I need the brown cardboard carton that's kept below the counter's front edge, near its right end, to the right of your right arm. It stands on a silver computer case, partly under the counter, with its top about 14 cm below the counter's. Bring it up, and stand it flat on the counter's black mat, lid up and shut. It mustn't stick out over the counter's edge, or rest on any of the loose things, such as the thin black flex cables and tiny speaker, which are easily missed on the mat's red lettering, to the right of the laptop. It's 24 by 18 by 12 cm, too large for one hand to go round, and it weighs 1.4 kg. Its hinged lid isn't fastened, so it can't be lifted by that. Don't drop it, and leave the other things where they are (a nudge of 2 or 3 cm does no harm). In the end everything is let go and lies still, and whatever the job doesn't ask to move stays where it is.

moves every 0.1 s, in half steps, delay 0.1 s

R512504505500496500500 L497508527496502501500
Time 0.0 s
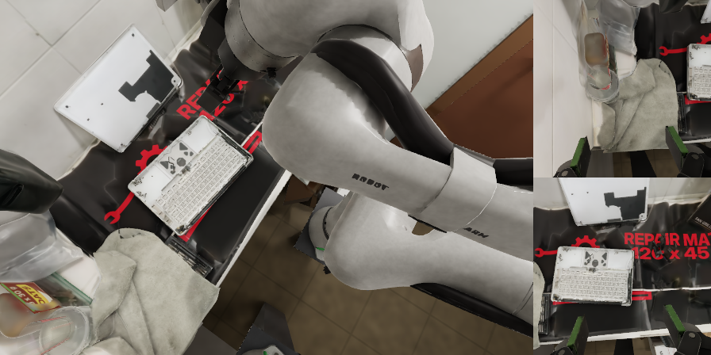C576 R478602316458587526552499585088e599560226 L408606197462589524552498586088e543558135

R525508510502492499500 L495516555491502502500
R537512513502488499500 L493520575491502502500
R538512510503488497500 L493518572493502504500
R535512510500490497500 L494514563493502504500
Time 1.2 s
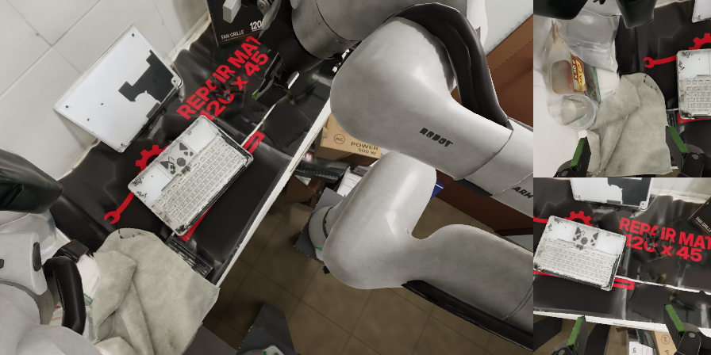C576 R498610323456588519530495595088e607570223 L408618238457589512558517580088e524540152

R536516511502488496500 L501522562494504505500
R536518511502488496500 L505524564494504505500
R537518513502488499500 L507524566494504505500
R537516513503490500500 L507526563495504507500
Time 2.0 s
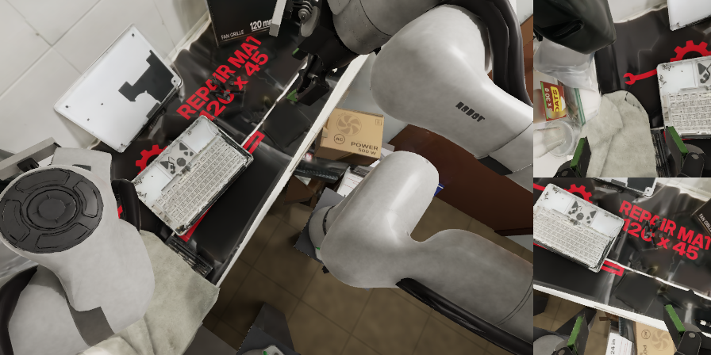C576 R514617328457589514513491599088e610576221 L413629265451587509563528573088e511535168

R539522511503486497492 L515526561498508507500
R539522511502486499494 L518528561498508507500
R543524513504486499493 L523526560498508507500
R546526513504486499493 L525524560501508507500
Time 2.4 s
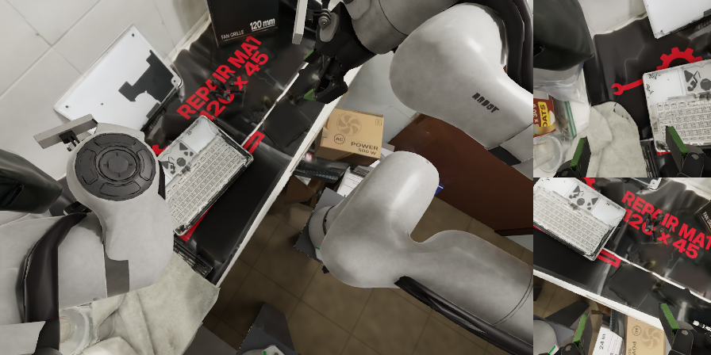C576 R522622331457589512503488599077e612580221 L418635277447584511566532568088e505534175

R545526512503488497495 L527524559501508507500
R543528513503486497491 L531520558501510507500
R544530515504484499491 L537516558504512507500
R546532513504486499494 L537514555504512507500
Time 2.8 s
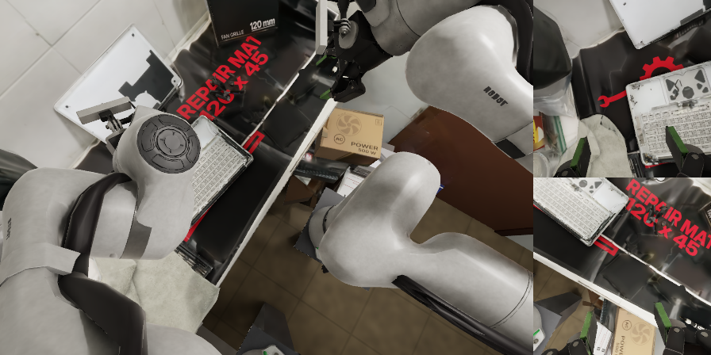C576 R531628333456590509492486599062e612583220 L425639289444581517570535563088e498534180

R547532512506486498491 L540512553505512506500
R545532512505486496490 L544512551505512503500
R546534513503486497493 L546508547507512505500
R544534515504484499490e513518509 L549508545505512506500
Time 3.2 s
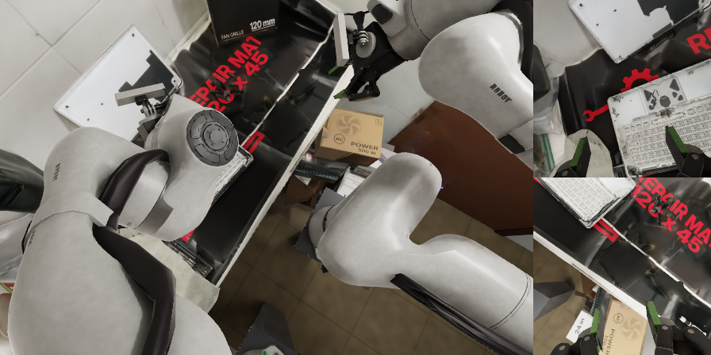C576 R540635336457590508481483597053e613586220 L435642300443578525574535557088e491535183

R544536515504484499490e513520509 L552508542505512503500
R541534514504486499492 L552508542504512502500
R539532514503486497490 L554508538504512502500
R539534514505486496490 L558510537504512502500
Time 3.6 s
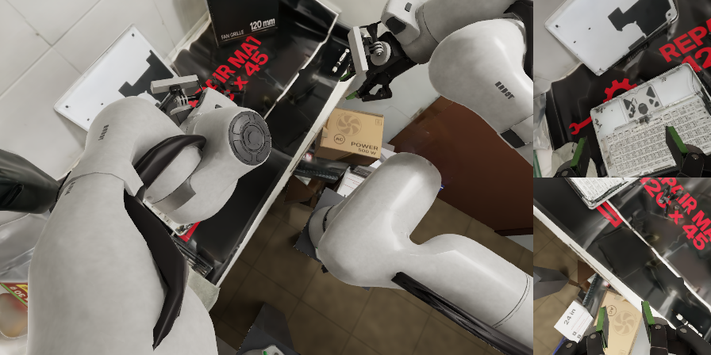C576 R549642338457590506471480593040e615588221 L447643308445576533579535551088e482536185

R537536515505486496493 L557510535504512502500
R537536515503488497492 L556512534506510500500
R537536515503488497491 L557516533504512499500
R536534514503488497494 L556516531503512500500
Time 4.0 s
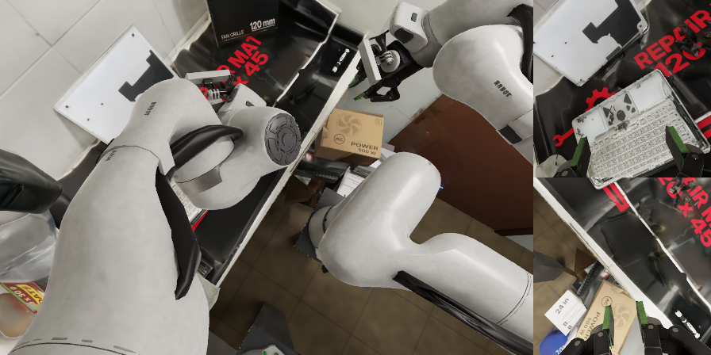C576 R556649341458591505463478590028e616590222 L459646315448575540583534545088e474538189

R533534514504488499493 L556516531502510499500
R533534514504488499493 L560516533502510499500
R533534514503488497494 L559520531500510497500
R529532515505490496494 L557520530500510497500
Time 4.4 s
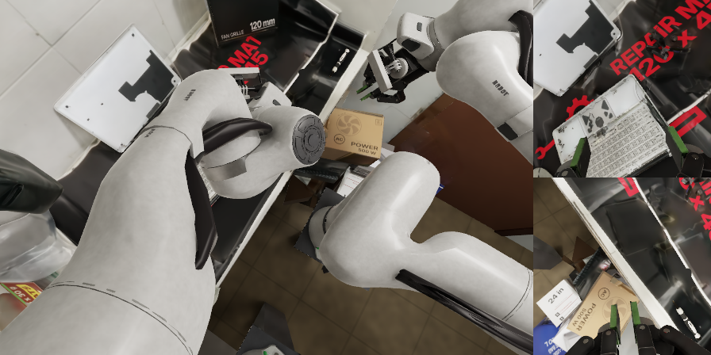C576 R564656343459591504453475585017e618592224 L473650321453576545587532537088e469542196

R529532515505490496494 L557518530502510496500
R530534514503490497500 L557518530502510496500
R530534514503488497495 L559518528499510496500
R528534518503488497495 L560518530498508494500
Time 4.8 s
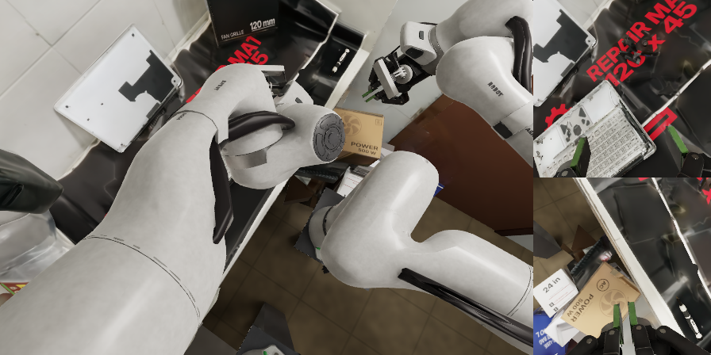C576 R570663346460592503446474580010e619593226 L486654327459577549591529530088e466547203

R526532515503490497500 L559518531498508494500
R527534516503490497495 L560520530498510494500
R526534515503490497495 L560520527496510493500
R526534517503490497500 L558520527496508493500
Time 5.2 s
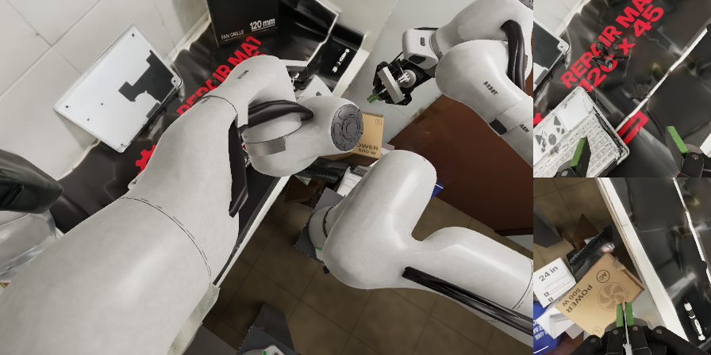C576 R575670348462592502440473575001e621595230 L500658332467580550594525523088e465552211

R526534517503490497500 L559522526496508493500
R526534517503490497500 L563524524496510493500
R524534516503490497500 L562524523496510493500
R523534517505490496499 L558524521495508491500
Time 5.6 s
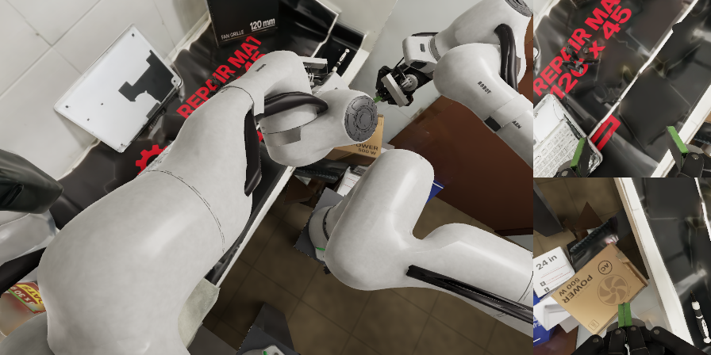C576 R580677351463593501434473570001e623597234 L513662337475583550597520515088e466559218

R524536519505490496499 L561530519495508491500
R521536519503490497499 L561530519495508491500
R523536520502490499499 L561532516495510491500
R521536521502488496499 L559532513493510492500
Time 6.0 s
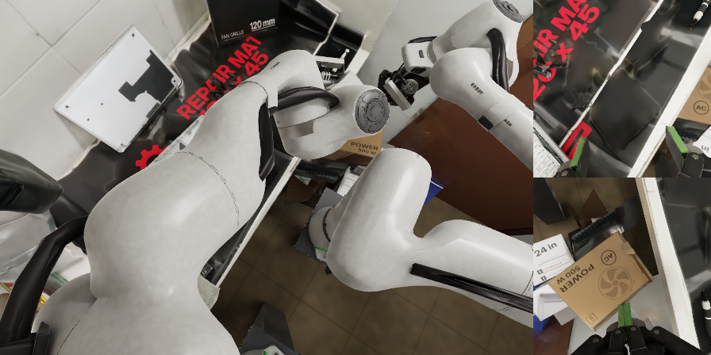C576 R585685355465594500428473564001e625599238 L527668340483586548599514508088e468566225

R521536521502488496499 L559536510492508491500
R518536521503490497499 L559536507493508492500
R521536521503490497499 L558540506493508492500
R521536521502490496499 L555540503493508492500
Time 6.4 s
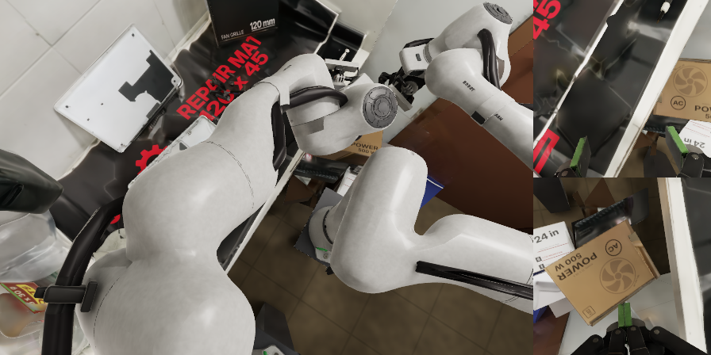C576 R589692358468595498422474557001e626601244 L539676340491589544600509501088e471573231

R518536524502490496499 L555542500493508492500
R517536525502490496499 L553544497493508492500
R517536522502490496499 L553544494493508492500
R517536520500490497499 L550546494495508494500
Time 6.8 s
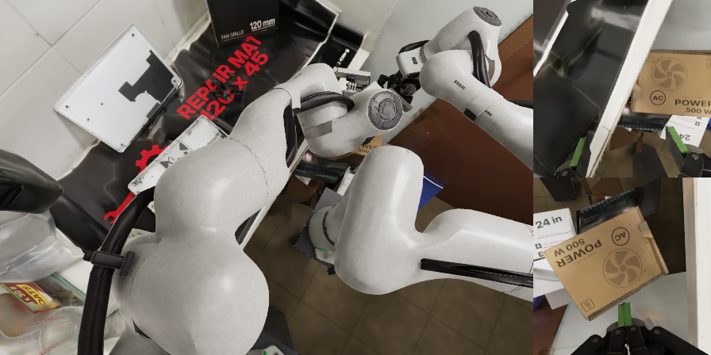C576 R593699362471596497417477551001e627604250 L551686339499592540600503495088e474580236

R515536521500490497499e503500534 L549548492493508495500
R515536524502490496499e503500537 L547548491493508495500
R515534524502490496499 L545550491495508494500
R514534522500490494499 L543552489495508494500
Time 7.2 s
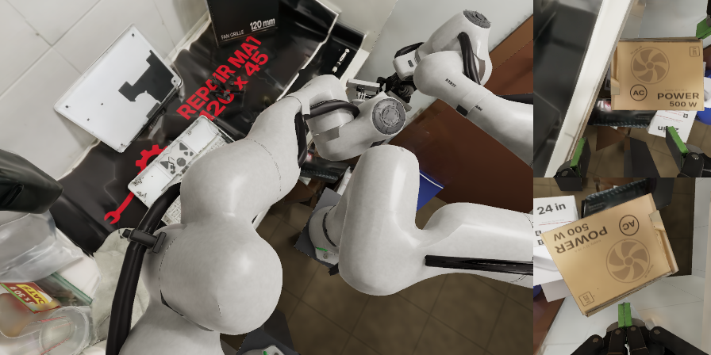C576 R595706366473596495414478545001e628605256 L560695336504593536599500489088e478587240

R515536524500492494499 L542554487493508495500
R511536525502492496499 L542554487493508495500
R512536524500490497499 L538554486493506495500
R514536522502490496499e497502539 L535556486495506494500
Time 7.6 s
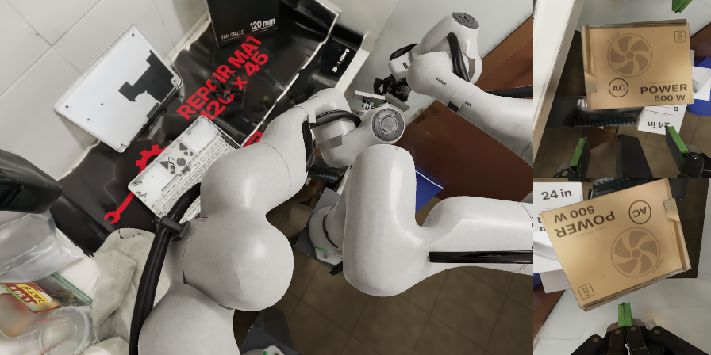C576 R598714370477597493410481538001e628607263 L570708332510595530598495483088e482596243

R512536524500490494499e497498542 L532558485495508494500
R511530522500490494499 L528556486493508495500
R509526519499492496499 L522548489495506497500
R506522513500494497499 L519534494
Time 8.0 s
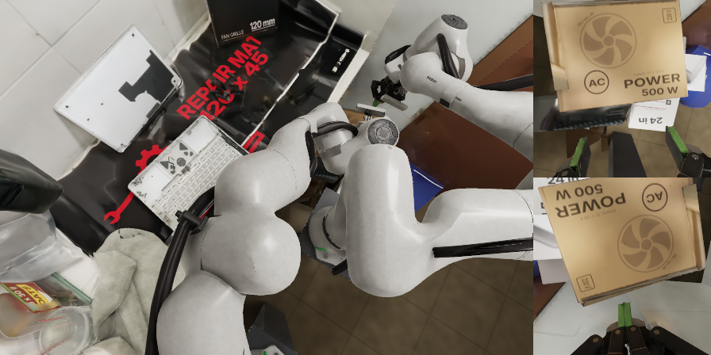C576 R600720374480598491407484532001e627608270 L575719328514596525597491478088e486604245

R506518510500494497499 L515528495499502498500
R506514510 L510526496499502498500
R504512510500498497499 L506524498497502497500
R502510509e496492517 L506520498
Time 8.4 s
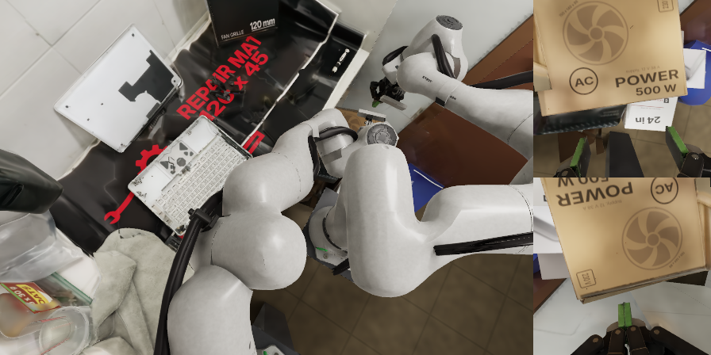C576 R601723376482598491406485530001e627610273 L577724327515596524597490477088e488608245

R502508506502498499499e496490514 L504514499499502498500
R504506505 L507512499
R502506506500496500499 L506514498499502498500
R502508506 L504514499
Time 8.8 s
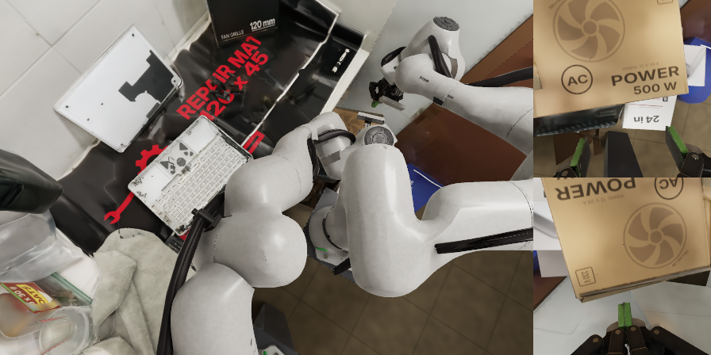C576 R601725377483598491405486527001e627609275 L579727326517596523596489476088e488610245

R501506507 L504510499
R500502503 L501504502
L503502503
hold
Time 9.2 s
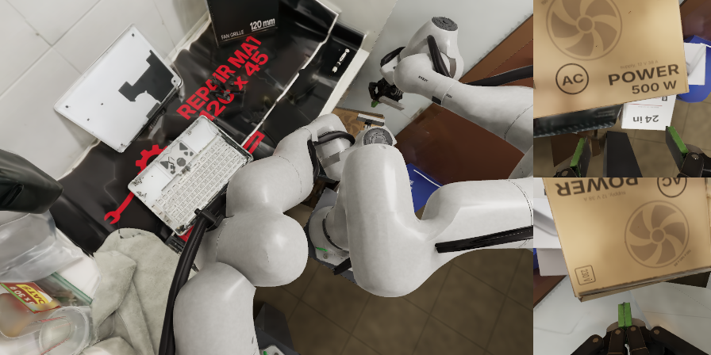C576 R601726377483598491405486527001e626609276 L579729325517596523596489475088e489611245

hold
hold
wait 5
R495514512500498497499 L497516508500500503500
R491528523502494499499 L495534515501500507500
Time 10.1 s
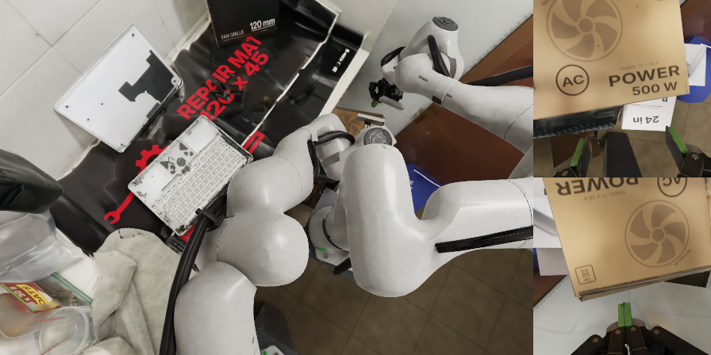C576 R601726378483598491405486527001e626611277 L579730326516596523596489475088e491613245

R482546531503494500499 L494548518502498509500
R477554528 L497550515504498507500
R472556516503498503499e489522533 L495544512
R467552510501500504499e489516533 L495542510
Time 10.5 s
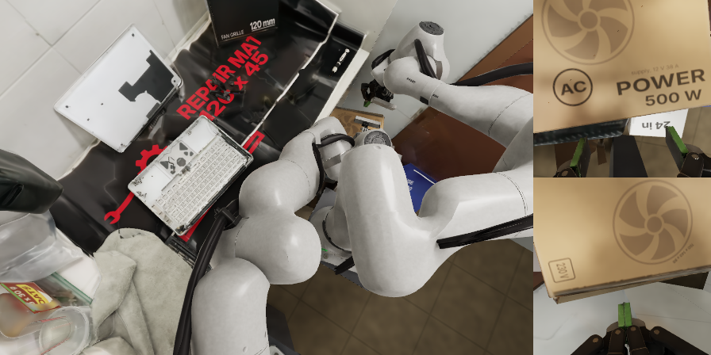C576 R595737383482598492404484523001e625616283 L578740329511596524597495476088e495619245

R481530506 L497526505
R486524502498500501499 L501526507
R486528499498500501499 L502530506e527516495
R483534499496498501499e488502529 L501534504e530518495
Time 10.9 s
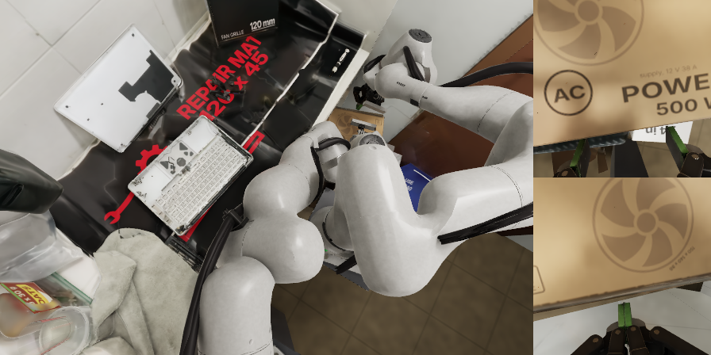C576 R591743383479597491405482524001e623618287 L577747330511596524597495476088e498624244

R490522498494498500499e488490535 L505522509
R495508491490498501499 L503508516
R497502484491498502499 L500504516
R501504483 L502502511
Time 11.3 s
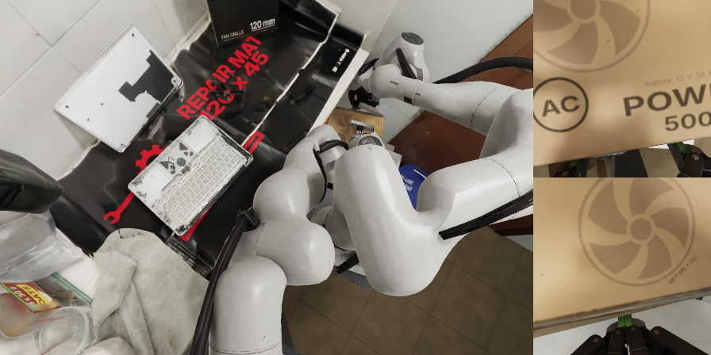C576 R589746382479597486404482523001e621618291 L578750331512596524597494476088e502627243

R500504487497500500499e498488507 L502494514502500499500
R497502487e497484508 L500490516504498499500e513490500
R495500488496498498499 L500490516e514488501
R494502484 L499488517
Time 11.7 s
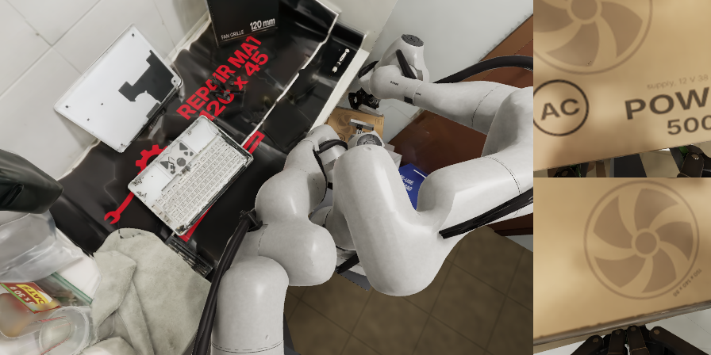C576 R589747380479596484404482523001e621617292 L578750333512596525597494477088e503628243

R494504481 L499486520504500499500
R493504477494500502499 L497486521
R494502478 L499488520
R494502478 L499488517e506494500
